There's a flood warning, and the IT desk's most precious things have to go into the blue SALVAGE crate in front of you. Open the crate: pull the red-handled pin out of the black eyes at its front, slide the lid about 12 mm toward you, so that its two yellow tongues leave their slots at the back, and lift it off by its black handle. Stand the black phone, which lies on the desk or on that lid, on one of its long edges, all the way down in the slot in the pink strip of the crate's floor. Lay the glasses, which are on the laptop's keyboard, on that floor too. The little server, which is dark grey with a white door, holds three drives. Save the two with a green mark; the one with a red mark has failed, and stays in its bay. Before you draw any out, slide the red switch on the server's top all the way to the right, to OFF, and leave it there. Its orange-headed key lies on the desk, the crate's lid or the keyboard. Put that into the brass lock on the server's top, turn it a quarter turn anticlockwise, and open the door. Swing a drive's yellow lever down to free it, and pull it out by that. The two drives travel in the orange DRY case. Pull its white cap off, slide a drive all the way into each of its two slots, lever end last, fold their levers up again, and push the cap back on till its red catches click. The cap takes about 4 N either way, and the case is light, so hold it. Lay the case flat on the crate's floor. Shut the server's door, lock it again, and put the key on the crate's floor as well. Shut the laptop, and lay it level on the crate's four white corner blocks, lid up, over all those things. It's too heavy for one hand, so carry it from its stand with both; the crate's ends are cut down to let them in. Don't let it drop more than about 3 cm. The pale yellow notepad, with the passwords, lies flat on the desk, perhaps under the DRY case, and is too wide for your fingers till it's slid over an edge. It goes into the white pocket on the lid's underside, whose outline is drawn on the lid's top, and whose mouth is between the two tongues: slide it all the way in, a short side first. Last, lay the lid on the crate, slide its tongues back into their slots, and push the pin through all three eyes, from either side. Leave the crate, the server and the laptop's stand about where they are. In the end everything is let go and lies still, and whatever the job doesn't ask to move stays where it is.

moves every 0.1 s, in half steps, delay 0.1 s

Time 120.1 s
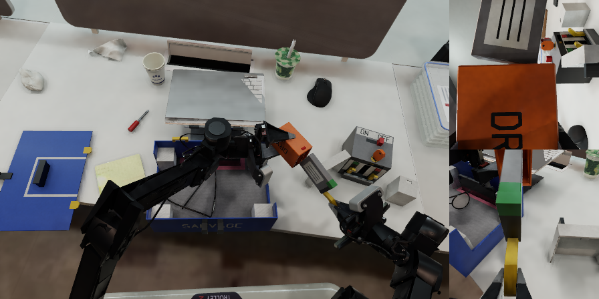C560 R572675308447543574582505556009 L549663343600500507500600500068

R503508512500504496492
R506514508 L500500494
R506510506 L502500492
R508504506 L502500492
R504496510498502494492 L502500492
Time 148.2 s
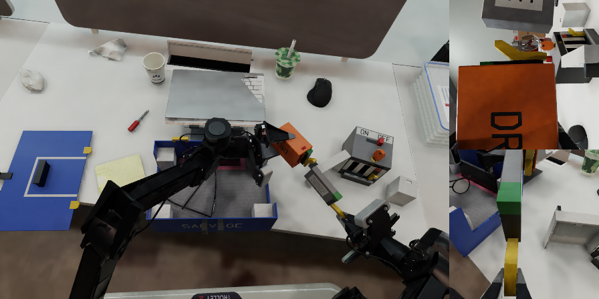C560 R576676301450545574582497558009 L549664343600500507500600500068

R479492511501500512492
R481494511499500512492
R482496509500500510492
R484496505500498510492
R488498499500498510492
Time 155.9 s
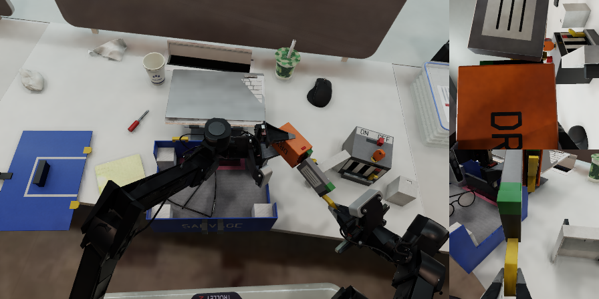C560 R571675306445541572580502560009 L549664343600500507500600500068

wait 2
R498500502
R498500504
R498498506
R498498506
R500498506
R500498506
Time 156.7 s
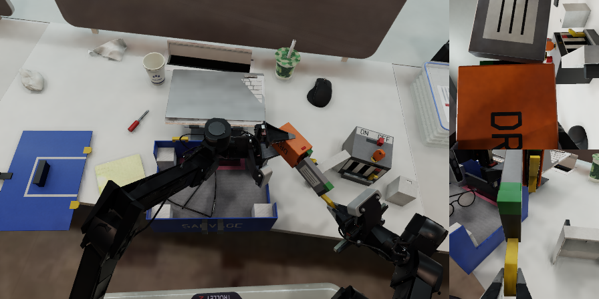C560 R571675306445542572580502560009 L549664343600500507500600500068

R498498506
R498498506
R496500504502504500492
R492502504504508500492
R494506504504506500492
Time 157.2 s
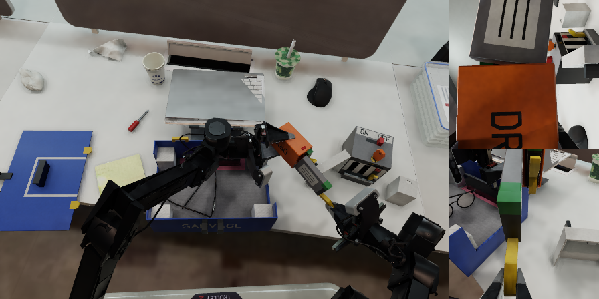C560 R570675307446541573581502559009 L549664343600500507500600500068

R498508504
R500506504
hold
R498494508498500498492
R493490512496500496492
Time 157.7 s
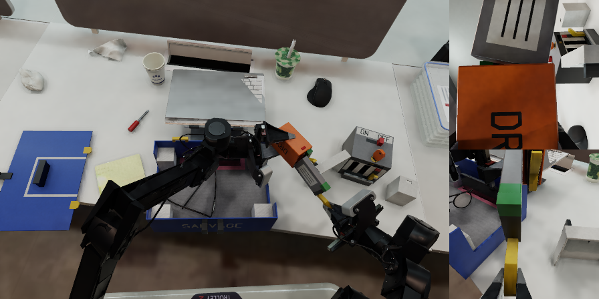C560 R569677307447541574582502558009 L549664343600500507500600500068

R493484512494500496492
R495482512494500496492
R496484510494500496492
R496488508494502494492
R498492506
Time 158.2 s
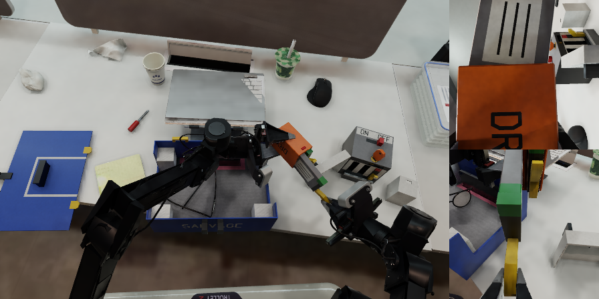C560 R568675310448547572582501558009 L549664343600500507500600500068

R500494504
R502494502
R500494502
R500496502
R502496502
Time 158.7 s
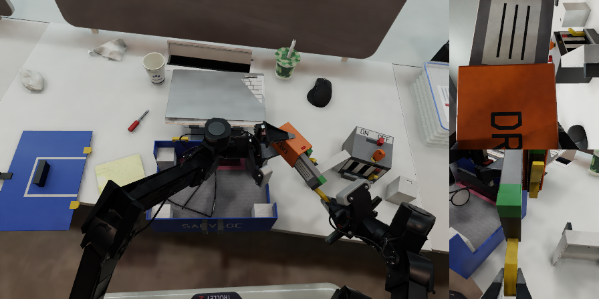C560 R567674310449548571582501557009 L549664343600500507500600500068

R502496502
R500496502
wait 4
R500488504496500498492
R500480504490500494492
R496484508488500493492
R491490512490502494492
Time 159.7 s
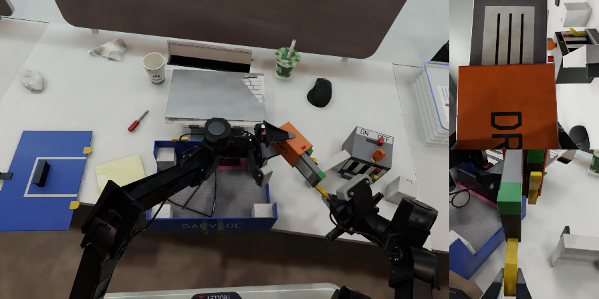C560 R567671311450551570582501558009 L549663343600499507500600500068

R489496514494502496492
R493500514 L498502502
R493502514 L498502504
R493500514 L498502504
R495500512 L498500504
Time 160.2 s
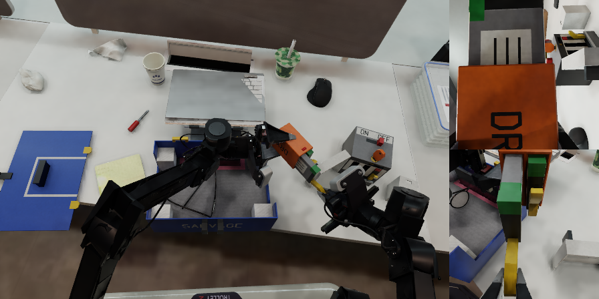C560 R564670314451555568582502557009 L549664342600500506500600500068

R500500506 L498500504
L498500504
hold
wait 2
R491500516
R483500527
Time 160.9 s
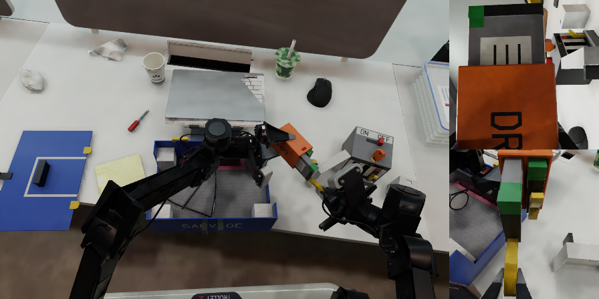C560 R564671315452555568582502557009 L549664343600500506500600500068

R481500531
R491500520
R493500514
R491502514
R491502516
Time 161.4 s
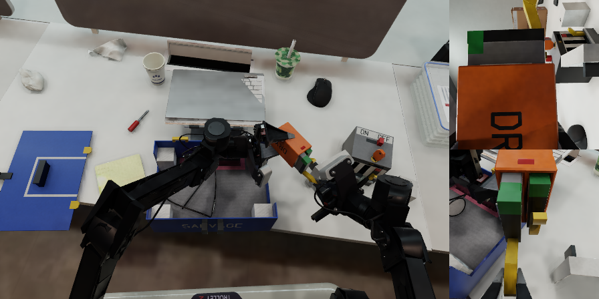C560 R560671320452555568582501557009 L549664343600500507500600500068

R493502516
R493500514
R493502514
R493502512
R498502508
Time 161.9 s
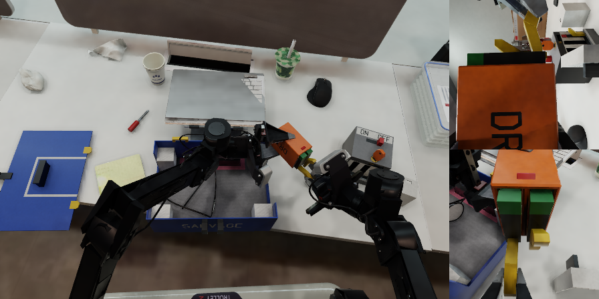C560 R558671323451555568582502557009 L549664343600500507500600500068

hold
L502498496
L502498496
L502498496
L502498496
L500498496
L502498496
L502498496
L502498496
L500498496
L500500496
L500500496
R500500500500500500516 L500500496
R500500500500500500516 L500498496
R500500498500500502512
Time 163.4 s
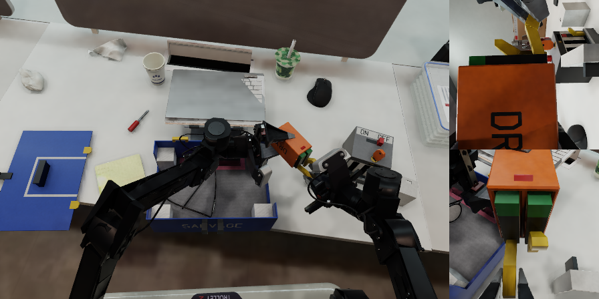C560 R558671324453555569582501557017 L549664342600500505500600500068

R496502494 L495500514500494500490
R496504494 L493500518500492500490
R496504494 L493500516500492500490
R496504494 L496500510
R500516490512498509500 L498500504
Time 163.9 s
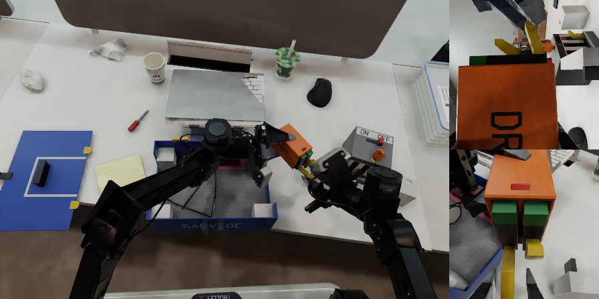C560 R558670324452555569582501557024 L549664342600500506500600500068

R507528486523498517500
R509528486533500524500
R506520490539500526500
R502504496527500515500
R500488504516498507500
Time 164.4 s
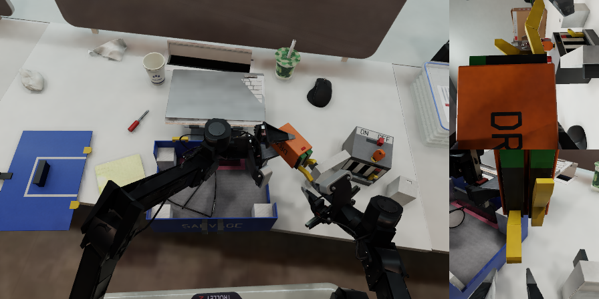C560 R559679320446535577582503557024 L549664343600500507500600500068

R502486506506500500476
R500496502502500500477
R502498500500500500489
hold
hold
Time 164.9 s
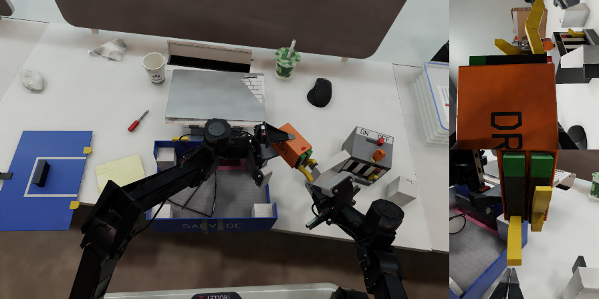C560 R559677321445531578582502557000 L549664343600500507500600500068

hold
R498486504504500502500
R496476506506500504500
R496466508508500504500
R496464508508500504500
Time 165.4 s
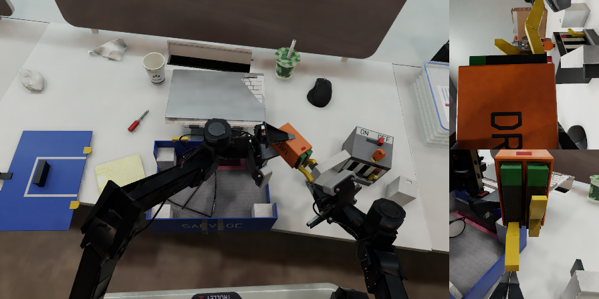C560 R559675321445529578582502557000 L549664343600500507500600500068

R496466510
R493466512502500500500
R493470514496502496500
R493478514490502494500
R493484516484502491500
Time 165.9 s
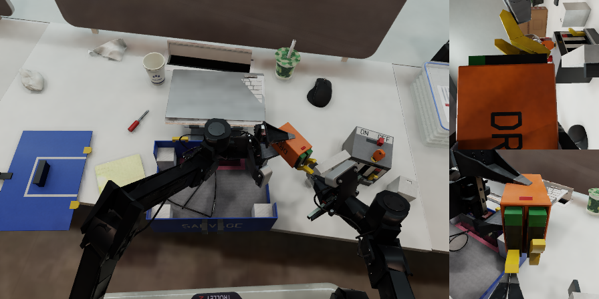C560 R558667324444527578582502558000 L549664343600500507500600500068

R493488516484502489500
R498496510488502491500
R500500504496502496500
L502500496
L502500496
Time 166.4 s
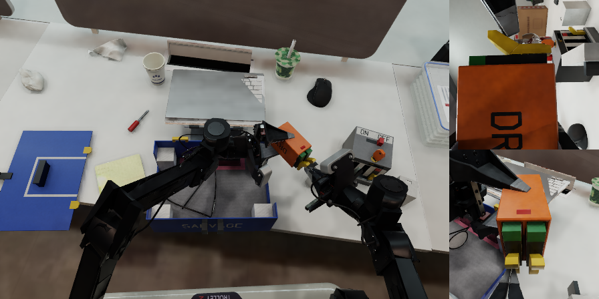C560 R556665326446537576582503557000 L549664343600500508500600500068

L502500496
L502500496
L502500496
L502502496
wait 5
R519502479498502498514
R540504456494502496506
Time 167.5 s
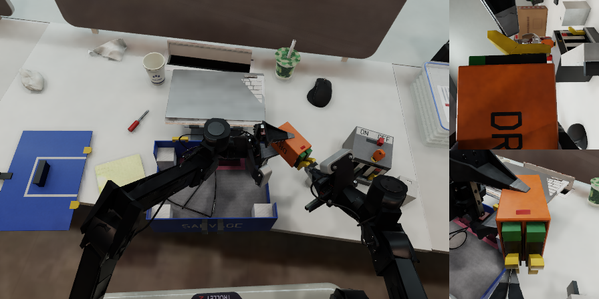C560 R557665326447537576582502557001 L549664343600500507500600500068

R540512448490502496500
R544528462488508497508 L493498516
R555538480490516500513 L493498518500494500490
R567548489490524502508 L495498514
R539534490492514504500 L498498508
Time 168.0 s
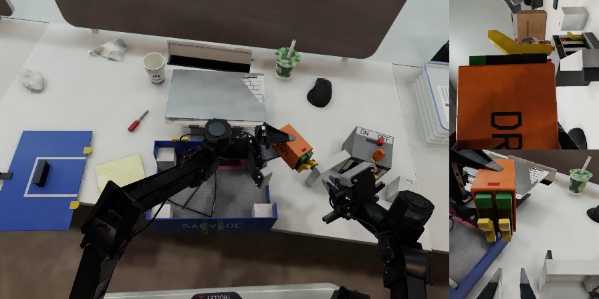C560 R570667320456540581588500548015 L549664342600500506500600500068

R538530492494514504515
R550534492494518502515
R564544493492526502508
R538530494494516502500
R542528494494516502515
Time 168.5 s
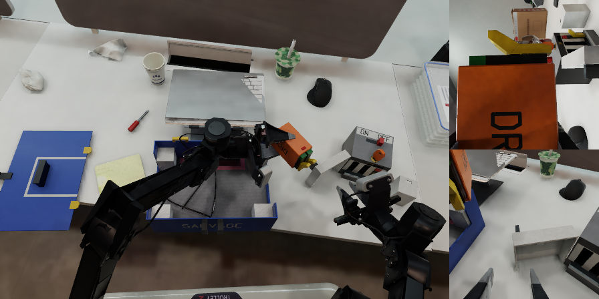C560 R582674319470542586595501532030 L549663343600500506500600500068

R556534495494520502515
R568544493492526502508
R540530494496516502500
R542528496496516502515
R554534494496522502515
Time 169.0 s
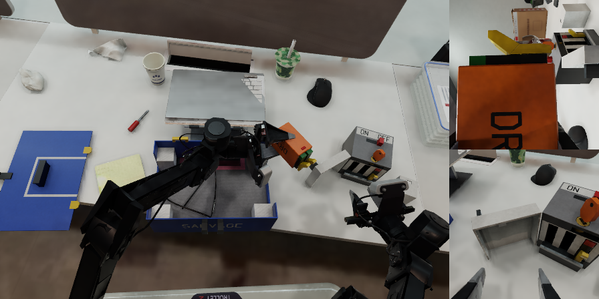C560 R594680318484544588599501517047 L549663343600500506500600500068

R566542493494528502508
R542528494494518502500
R544526496496518504514
R556534495496522504514
R570542493494528504508
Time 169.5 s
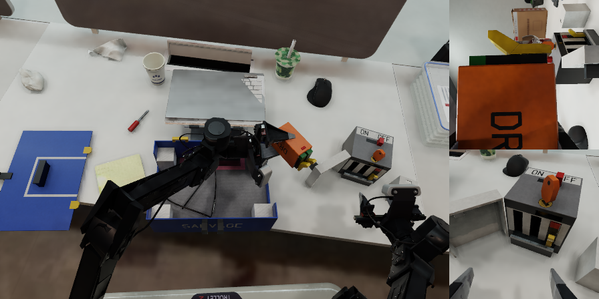C560 R607687318499546589600501501067 L549663343600500507500600500068

R542526494496518502500
R544526496496518502506
R554534494496522504506
R564540491494528504500
R544526494496520502500
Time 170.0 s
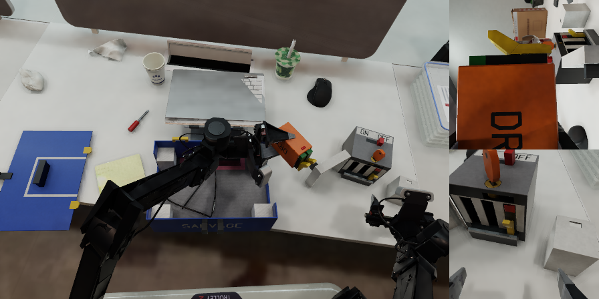C560 R620694317514548586599501483077 L549663343600500507500600500068

R536522496498516502500
R532524493498514504500
R532524493496514504500
R526520493498512504500
R522516495498510504500
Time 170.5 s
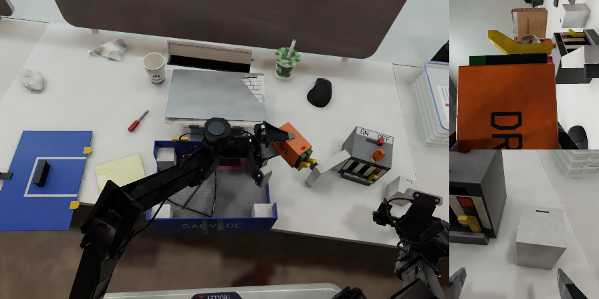C560 R629698317525549583596500472077 L549663343600500507500600500068

R518514495498510504500
R514514495498508504500
R514512497498508502500
R514512497498508504500
R514514495498508504500
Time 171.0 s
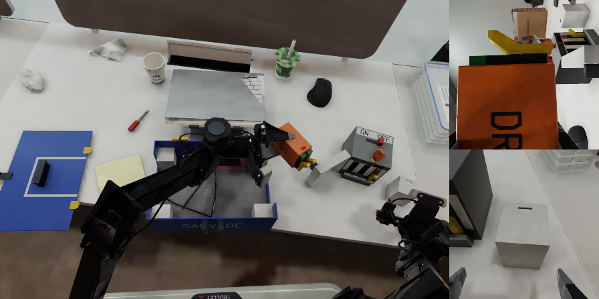C560 R633700316530549582594499466077 L549663343600500507500600500068

R508510494498504504500
R504506496
R500506496
R498508496
R498508496
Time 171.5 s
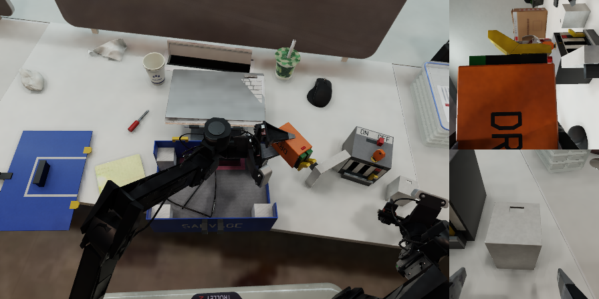C560 R635700316532549581593499464077 L549663343600500507500600500068

R498508496
R496506498
R496506498
R498504498
hold
hold
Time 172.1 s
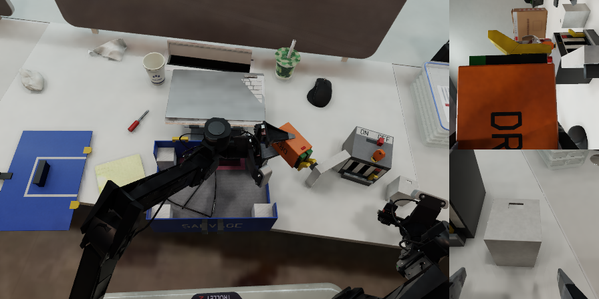C560 R635701316531551580593500464077 L549663343600500507500600500068

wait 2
R507512520
R514520535500502500500
R518518541
R517502525502506496500
R515502521502506496500
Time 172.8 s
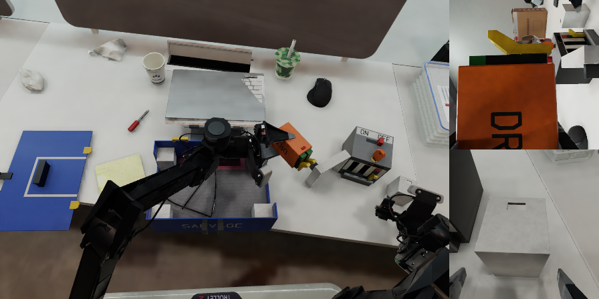C560 R636706321530552580593501464077 L549663343600500507500600500068

R515504521
R513506521
R513502517
R511502515
R511502515
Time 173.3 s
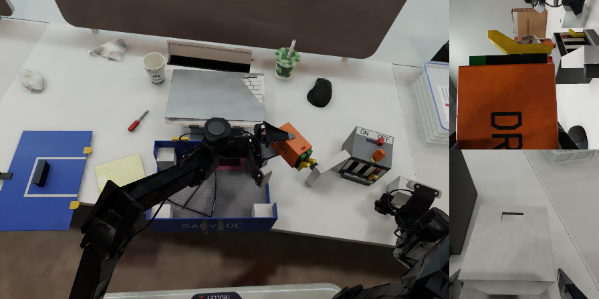C560 R638708325532552579593501462077 L549663343600500507500600500068

R511502515
R511502515
R508500510
R506496506
R504494502
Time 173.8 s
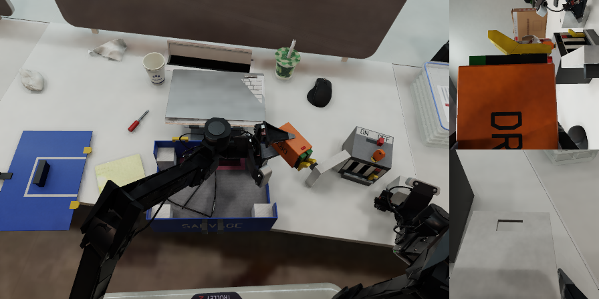C560 R639709327532552580593501462077 L549663343600500507500600500068

R504496502502504498460
R504496500500504498460
R504496500500502498460
R502498500500502500460
R502498500500502500460
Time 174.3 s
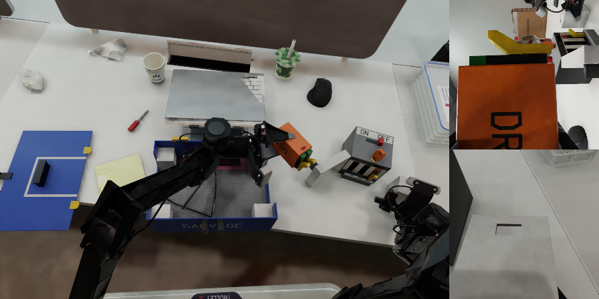C560 R640709328533551579592501461051 L549663343600500507500600500068

R502498500500502500460
hold
hold
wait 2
R478466491500490498490
R459432482498482498490
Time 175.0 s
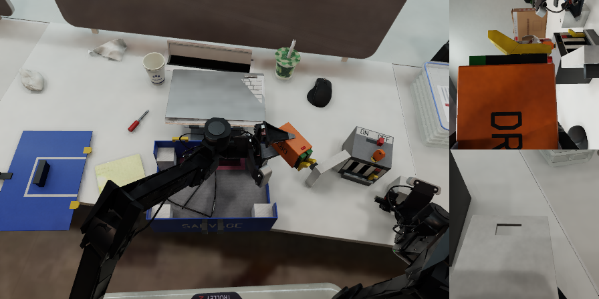C560 R639708327533551579592500461051 L549663343600500507500600500068

R427426473498468498490
R408446464494460502490
R395456465494456504490
R391460469494456504490
R393454477494456502490
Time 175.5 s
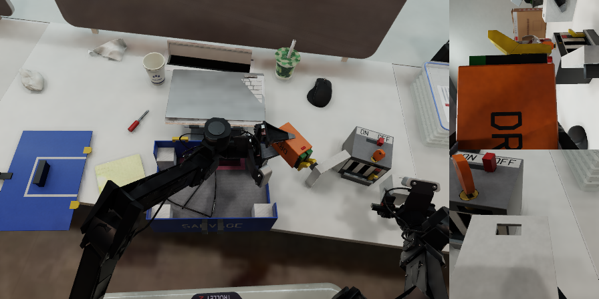C560 R622691321514551585599498484051 L549663343600500507500600500068

R395452483496454502490
R404460488498458504490
R414466490498462506490
R426470493498468504490
R426468493500470504490
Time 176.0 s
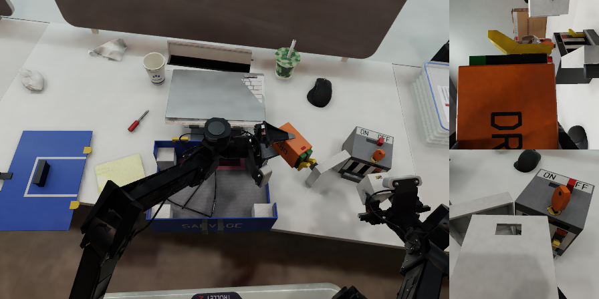C560 R602680318489553584599499514051 L549663343600500507500600500068

R424468491500470504490
R428468489500470504490
R429470487500468504490
R425470483500468506490
R425470483502470506490
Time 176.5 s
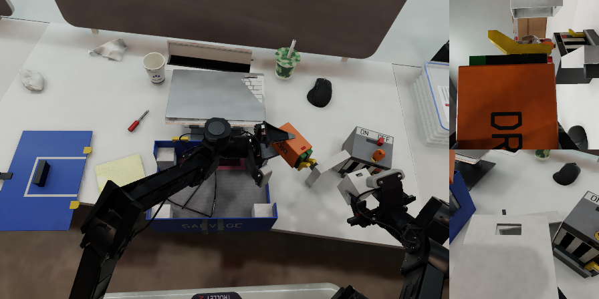C560 R586673316470553579593499536051 L549663343600500507500600500068

R425470481502470506490
R431470481502470506490
R437474483500474506490
R451480486500480504490
R466490502500488504490
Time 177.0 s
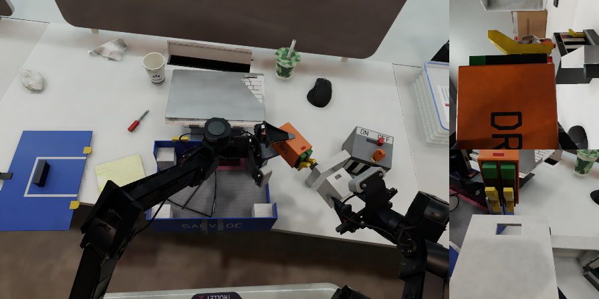C560 R571666312454551572584500554051 L549663343600500507500600500068

R475496517500496504490
R483498523
R493500518
R495502514
R491502514
